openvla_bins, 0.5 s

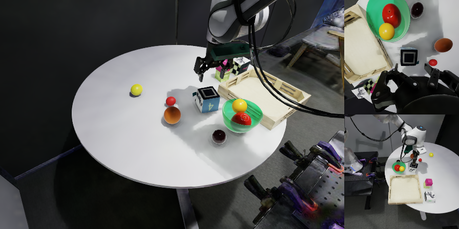R 159 -142 801, -2 71 70, -96 18 -21, 88. Camera 603, 1 -71 -70

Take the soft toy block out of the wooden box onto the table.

done
